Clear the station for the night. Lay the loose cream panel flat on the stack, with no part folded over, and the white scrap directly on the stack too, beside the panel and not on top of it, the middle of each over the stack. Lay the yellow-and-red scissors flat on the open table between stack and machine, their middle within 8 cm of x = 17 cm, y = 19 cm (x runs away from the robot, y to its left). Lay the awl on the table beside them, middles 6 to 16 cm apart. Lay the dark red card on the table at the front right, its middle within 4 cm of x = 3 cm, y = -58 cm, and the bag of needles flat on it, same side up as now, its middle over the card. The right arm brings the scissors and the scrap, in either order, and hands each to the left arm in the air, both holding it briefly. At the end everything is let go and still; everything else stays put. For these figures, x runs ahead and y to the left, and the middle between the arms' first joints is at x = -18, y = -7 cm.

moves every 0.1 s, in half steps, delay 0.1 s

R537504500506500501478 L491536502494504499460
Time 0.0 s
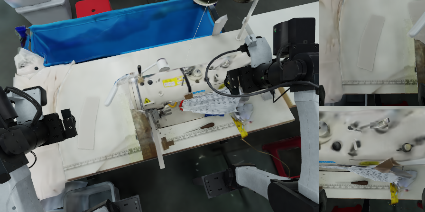C569 R562628319486589544596501528098 L430627285488588546597500526098

R574506499512498503478 L483572504486508499460
R615508498518494504489 L472616504478514497460
R628504495525486506500 L466636507474518496477
R631506501531478507500 L462652506470520495489
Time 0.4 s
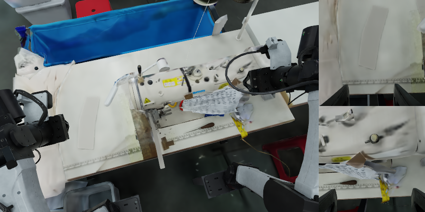C569 R582631319489587548598502518077 L426643286491592537598501522037

R625512510533472508500 L464656506468522495500
R621524526535470508500 L465654502470524495500
R623534536535470508500 L463654502470524497500
R614532538536472506500 L466642498470522497500
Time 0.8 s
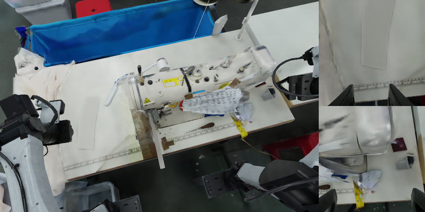C569 R608636320484579559598504521077 L420669288497597522599500512037

R608526539534476504500 L468634497472520498500
R582506537533480499500 L473600494478516499500
R560492532530484497500 L479576493484512500500
R530480523524488495500 L485540493492508500500
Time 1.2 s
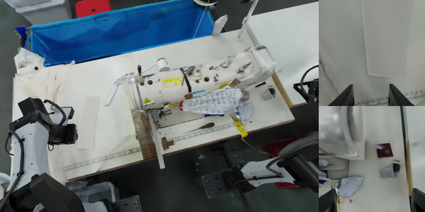C569 R623644324476573564596507528077 L416688289500600509600500503037

R514476518519492496500 L491520494496504501500
R506476512515494495500 L495510493
R506478512513496497500 L497508495
R506480510511496496500 L497508495
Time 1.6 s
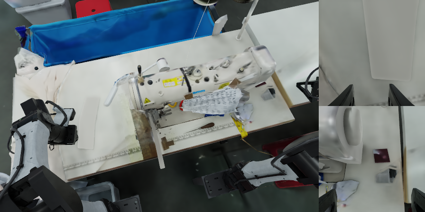C569 R624643325474570567595505531077 L415690288499600508600500502037

R506480510511498496500 L497508495
R506486508509498498500 L497506495
R502492502 L499506496
R502496502 L498504498
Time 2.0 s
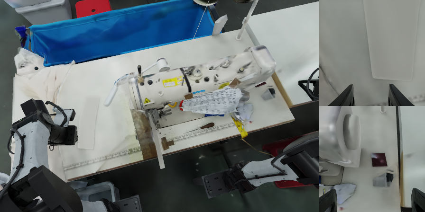C569 R625641326475567569595502532077 L414690288499600507600500501037

hold
hold
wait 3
R499526514
R497554530498498500500
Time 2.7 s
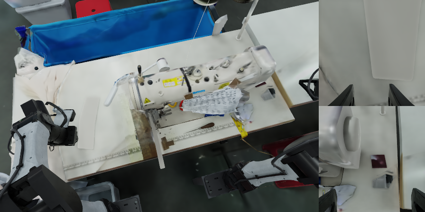C569 R626640327476566571595500532077 L414691288500600507600500501037

R488596544495496505500
R473628555491494510500
R470644559489494514500
R471648557486496515500
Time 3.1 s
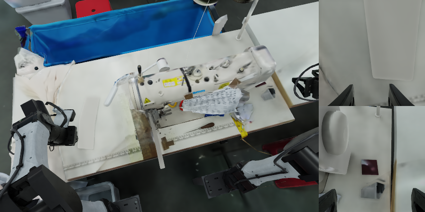C569 R627655337475564572593495537077 L414691288500600507600500501037

R473646555485498513500
R473644555485498511500
R473632547485498511500
R473622539486498509500
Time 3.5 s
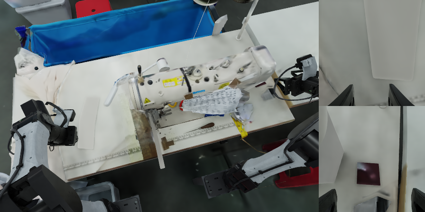C569 R626676349471565570591497541077 L414691288500600507600500501037

R476596525488500508500
R476576517488502508500
R479550503488502508500
R481534496488502506500
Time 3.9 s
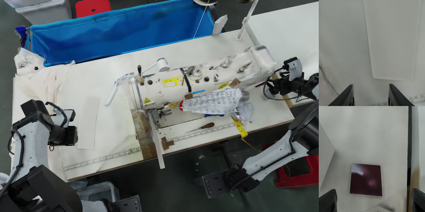C569 R625686354469565569591499542077 L414691288500600507600500501037

R483526494491502504500
R483522494491502504500
R483522494491502504500
R483522494491502504500
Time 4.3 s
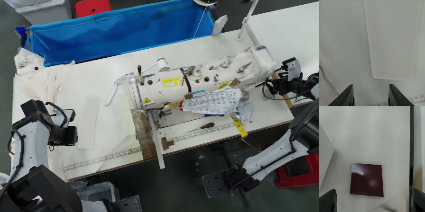C569 R624687354469566569591499542077 L414691288500600507600500501037

R485520493493502505500
R491514494495502503500
R498508498
hold
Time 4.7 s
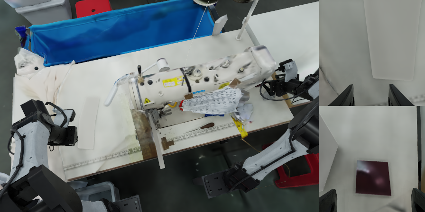C569 R623689353468567567591503541077 L414691288500600507600500501037

hold
hold
R490526516 L501528504
R482552533 L500556508
R476572532 L509574498
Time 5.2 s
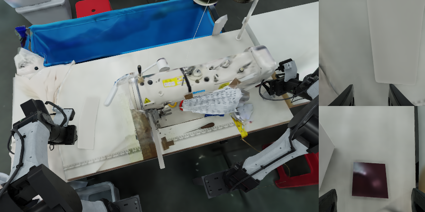C569 R622692356470566569591499541077 L413694290497599510600502501037

R477578521493500505500 L515578489493502494500
R490560508495502503500 L512558491495502495500
R500542502 L512544492495502497500
R503522497 L512526492
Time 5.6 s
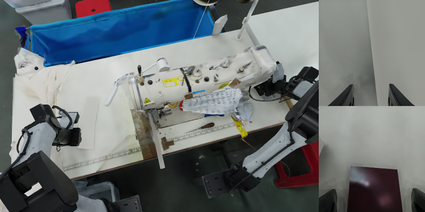C569 R619703359468567567591502542077 L413704289499600508600501501037

R503508497 L512514492
R501508496 L512512492
R501508496 L512512492
R501508494 L512512492
R501508496 L512512492
R499508496 L512512492
R501508496 L510512492
R499508496 L510512492
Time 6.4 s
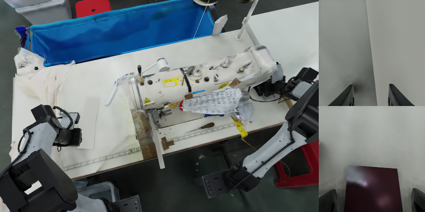C569 R619703359468567567591501542077 L413704290499600508600501501037

R499506496 L510512492
R499506496 L512512492
R499506496 L512512492
R499506496 L510512492
R499506496 L510512492
R499506496 L510512492
R499506496498500502473 L512512492497500497470
R499506496498500502473 L512512492497500497470
R499506496498500502487 L509512490496500499488
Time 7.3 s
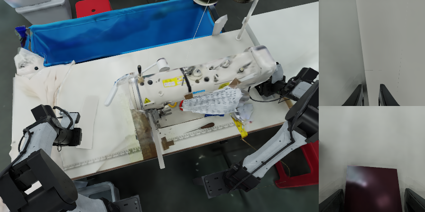C569 R619703359469567568591501542055 L413704290499600510600501501008

R499506496498500502495 L509512488494500499500
R499506496498500502495 L511512488494502499500
R499504496498500502495 L509512488495500497500
R506482481498500502505 L503486488483508511500
R510458465 L496462489470516522500
